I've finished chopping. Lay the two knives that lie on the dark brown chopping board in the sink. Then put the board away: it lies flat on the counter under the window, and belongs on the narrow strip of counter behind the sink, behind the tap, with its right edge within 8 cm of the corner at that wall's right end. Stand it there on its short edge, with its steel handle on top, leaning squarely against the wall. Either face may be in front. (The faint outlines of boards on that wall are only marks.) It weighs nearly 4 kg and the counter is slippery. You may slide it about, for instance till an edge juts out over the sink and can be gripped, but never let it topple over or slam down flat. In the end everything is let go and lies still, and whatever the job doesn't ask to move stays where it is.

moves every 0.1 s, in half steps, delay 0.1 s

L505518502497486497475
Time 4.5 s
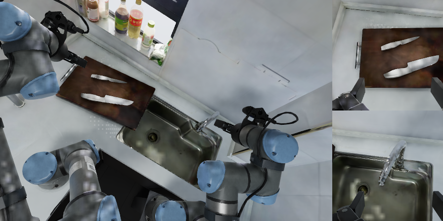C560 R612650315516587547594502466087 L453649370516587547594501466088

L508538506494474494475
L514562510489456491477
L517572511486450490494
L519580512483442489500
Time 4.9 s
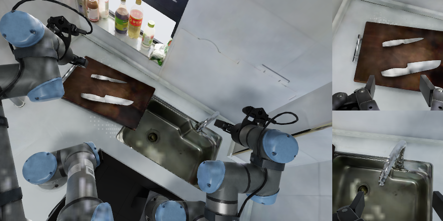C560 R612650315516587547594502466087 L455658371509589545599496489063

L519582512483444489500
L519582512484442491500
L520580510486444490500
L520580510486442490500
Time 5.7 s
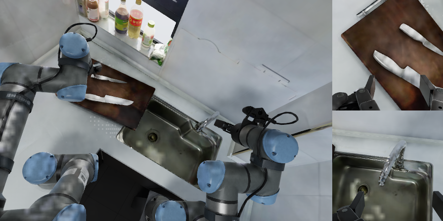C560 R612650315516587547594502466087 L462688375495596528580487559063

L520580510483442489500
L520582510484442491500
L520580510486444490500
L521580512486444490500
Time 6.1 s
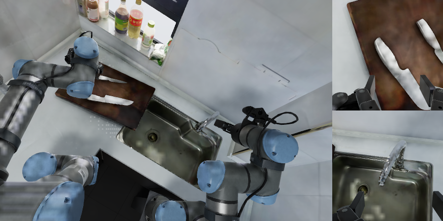C560 R612650315516587547594502466087 L465702377494599516552490585063

L520580510485444488500
L521588512485442488500
L522596509485442488500
L518608509487452492500
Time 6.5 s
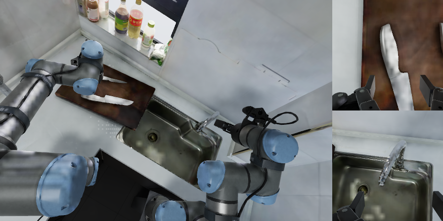C560 R612650315516587547594502466087 L469718379497600505518495598063

L515614506489464493500
L508598504494482496500
L504578501497492497500
L502540499
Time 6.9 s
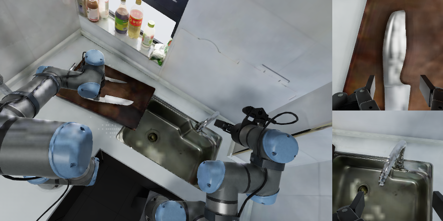C560 R612650315516587547594502466087 L471735380500600500502500600063

L502518499
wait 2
L497510499
L495518498
L494530496
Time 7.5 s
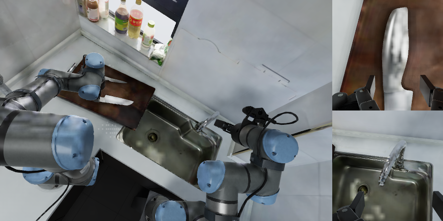C560 R612650315516587547594502466087 L470739380500600500502500600063

L497534497
L499532498
L499524498
L499512498
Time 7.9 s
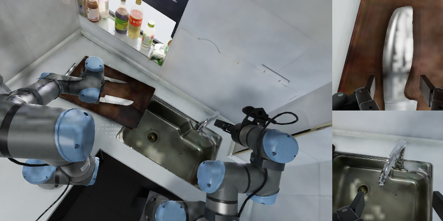C560 R612650315516587547594502466087 L470744379500600500502500600063

L499506498
hold
hold
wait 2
L500500500500502500460
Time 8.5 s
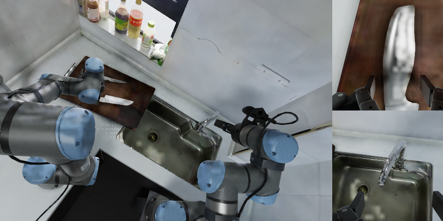C560 R612650315516587547594502466087 L470745379500600500502500600063

L500500500500502500460
L500500500500502500460
L500500500500500500460
L500500500500500500463
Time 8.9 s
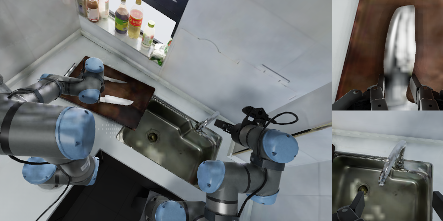C560 R612650315516587547594502466087 L470745379500600500503500600037

L500500500500500500463
L500500500500500500463
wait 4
L500488500
L500476500
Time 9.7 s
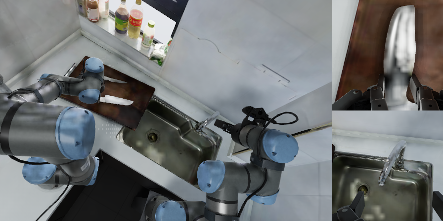C560 R612650315516587547594502466087 L470745379500600499503501600037

L499458503
L499448504
L499444504
L501446502
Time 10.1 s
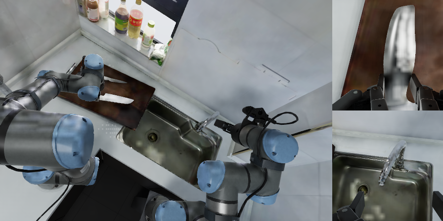C560 R612650315516587547594502466087 L470737379500600499503501600037

L501466502
L501484502
hold
hold
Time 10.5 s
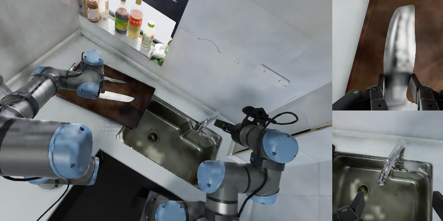C560 R612650315516587547594502466087 L470733379500600499503501600037

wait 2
L531496485
L562496466
L603496443
L618500431500502500490
L631498425
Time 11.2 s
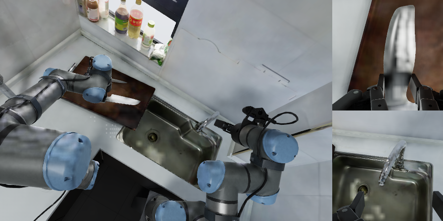C560 R612650315516587547594502466087 L485732371500600500503500600037

L628498424500504500490
L629496426
L631498427500504500490
L631498427
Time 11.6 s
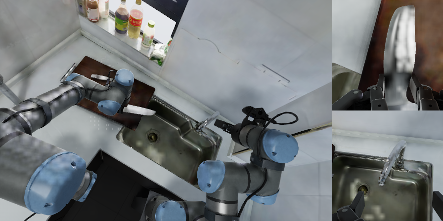C560 R612650315516587547594502466087 L509731358500600500505500600037

L631498427500504500490
L629498427
L631498425
L629498426498502501490
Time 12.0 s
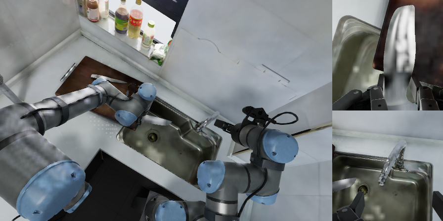C560 R612650315516587547594502466087 L533731345500600501507499600037

L629498426
L629504427498504501490
L627510428
L610550438
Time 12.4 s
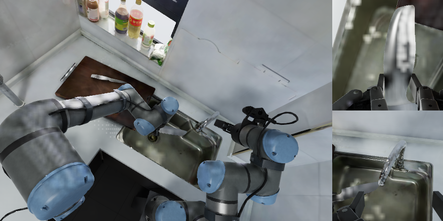C560 R612650315516587547594502466087 L557731331500600500509500600037

L588584448501502502490
L549622470
L524630485
L501642497
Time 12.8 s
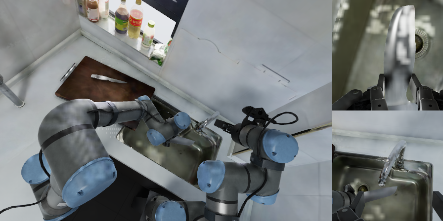C560 R612650315516587547594502466087 L569749325500600501510499600037

L499642496
L496644499
L496642499
L496638499
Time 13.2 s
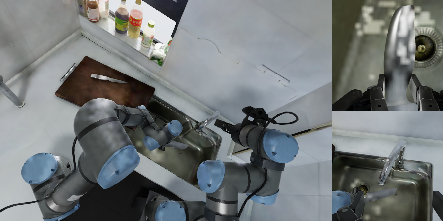C560 R612650315516587547594502466087 L569774325500600501510499600037

L495632498
L495608498
L497584499
L500554500
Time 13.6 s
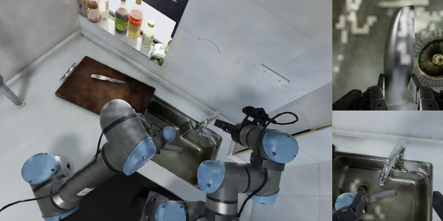C560 R612650315516587547594502466087 L569794325500600500510500600037

L498540501
L497522499
L498510501
hold
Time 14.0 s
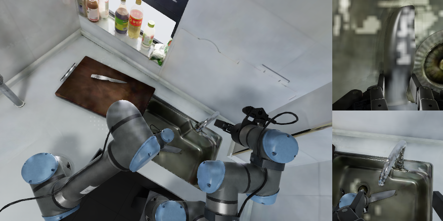C560 R612650315516587547594502466087 L569799325500600500510500600037

hold
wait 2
L497502499500500500519
L497502499500500500519
L499500498500500500519
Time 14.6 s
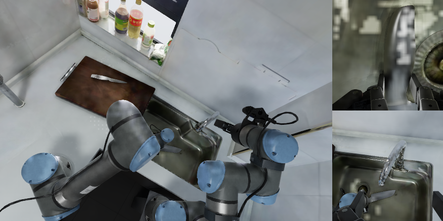C560 R612650315516587547594502466087 L569799325500600500510500600044

L499500498500500500512
hold
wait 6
L500466500
L500432500
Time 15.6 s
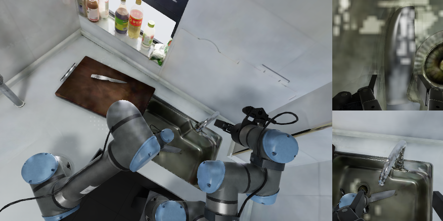C560 R612650315516587547594502466087 L569799325500600500510500600056

L500386500
L501368502
L501352502
L500352500
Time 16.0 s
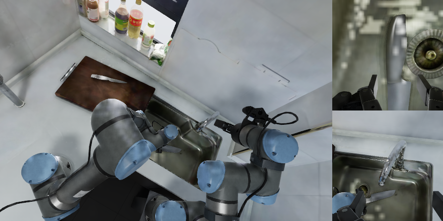C560 R612650315516587547594502466087 L569776324500600500510500600056

L503350501
L503350501
L499350504
L498352505
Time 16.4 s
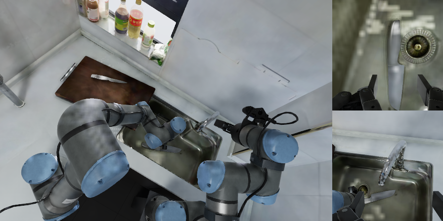C560 R612650315516587547594502466087 L569749324500600500510500600056

L478362527
L458372544
L426410574
L412440588
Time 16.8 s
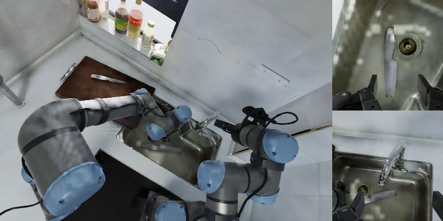C560 R612650315516587547594502466087 L562726331500600500510500600056

L398476601
L395488600
L393498601
L393498601
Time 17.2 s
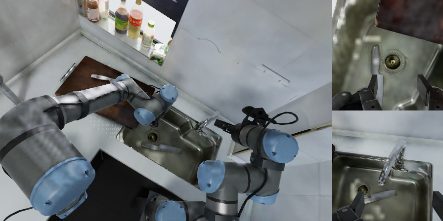C560 R612650315516587547594502466087 L543724349500600500510500600056

L394498603500498500500
L392500603
L394500603
L393500601
